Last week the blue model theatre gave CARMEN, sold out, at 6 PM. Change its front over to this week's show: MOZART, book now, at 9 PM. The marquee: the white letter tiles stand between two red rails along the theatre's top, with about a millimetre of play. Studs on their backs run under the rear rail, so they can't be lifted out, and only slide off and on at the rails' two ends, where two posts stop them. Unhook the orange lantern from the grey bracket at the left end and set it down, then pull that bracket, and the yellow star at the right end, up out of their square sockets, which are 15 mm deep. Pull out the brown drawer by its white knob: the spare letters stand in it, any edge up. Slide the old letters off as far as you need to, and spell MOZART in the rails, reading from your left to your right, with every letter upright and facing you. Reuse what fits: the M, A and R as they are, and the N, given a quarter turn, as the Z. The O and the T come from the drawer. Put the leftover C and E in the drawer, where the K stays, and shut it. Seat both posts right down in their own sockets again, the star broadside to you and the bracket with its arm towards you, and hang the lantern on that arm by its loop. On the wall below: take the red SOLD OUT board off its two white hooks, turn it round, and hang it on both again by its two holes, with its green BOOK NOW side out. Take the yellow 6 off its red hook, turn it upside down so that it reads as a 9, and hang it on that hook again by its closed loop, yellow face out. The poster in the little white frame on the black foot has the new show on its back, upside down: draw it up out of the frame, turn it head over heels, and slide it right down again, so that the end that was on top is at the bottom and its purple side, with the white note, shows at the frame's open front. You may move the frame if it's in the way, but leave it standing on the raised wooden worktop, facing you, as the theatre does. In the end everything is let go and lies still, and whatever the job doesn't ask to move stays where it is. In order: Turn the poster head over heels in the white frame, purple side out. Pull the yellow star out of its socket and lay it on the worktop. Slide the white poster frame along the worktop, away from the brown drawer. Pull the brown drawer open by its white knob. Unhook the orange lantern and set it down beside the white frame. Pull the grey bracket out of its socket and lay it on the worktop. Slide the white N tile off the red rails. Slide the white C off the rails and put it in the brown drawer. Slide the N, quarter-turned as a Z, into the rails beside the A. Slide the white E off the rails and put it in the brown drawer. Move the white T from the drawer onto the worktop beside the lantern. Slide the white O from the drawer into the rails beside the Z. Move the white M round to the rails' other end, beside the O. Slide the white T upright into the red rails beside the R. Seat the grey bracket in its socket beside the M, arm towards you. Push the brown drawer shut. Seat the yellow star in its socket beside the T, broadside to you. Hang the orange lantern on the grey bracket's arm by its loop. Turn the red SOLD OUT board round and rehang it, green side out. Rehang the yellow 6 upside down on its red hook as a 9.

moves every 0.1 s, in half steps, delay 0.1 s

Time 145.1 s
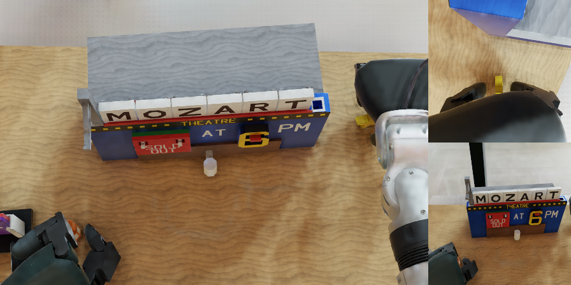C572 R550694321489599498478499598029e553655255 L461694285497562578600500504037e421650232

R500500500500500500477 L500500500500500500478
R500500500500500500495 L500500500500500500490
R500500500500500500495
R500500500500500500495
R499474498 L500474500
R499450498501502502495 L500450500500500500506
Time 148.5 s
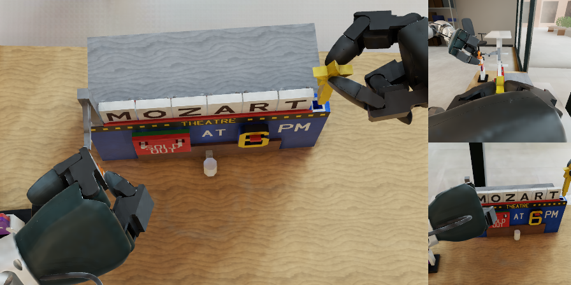C572 R530647315401509493493501600009e558649254 L473657292495562579600499507018e422635235

L498500516
L499500513
L498500511
L497500514
L500500511
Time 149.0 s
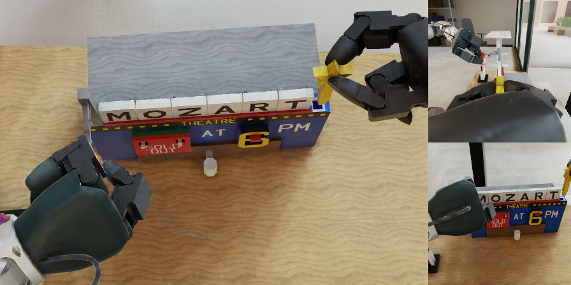C572 R530647315401509493493501600009e558649254 L473657295495561579600500506018e423636236

L498500511
L499500513
L498500511
L498502511
L497502514
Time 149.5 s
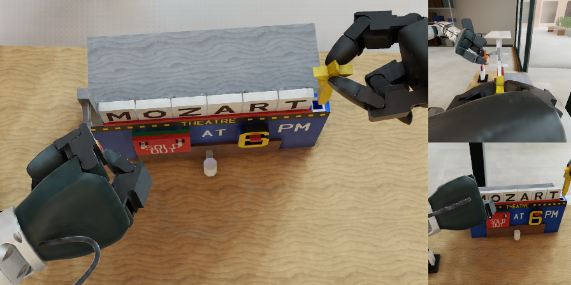C572 R530647315401509493493501600009e558649254 L473657298495561579600500506018e423636238

L498500511
L498506507
L498510501
L500510500
L498512501
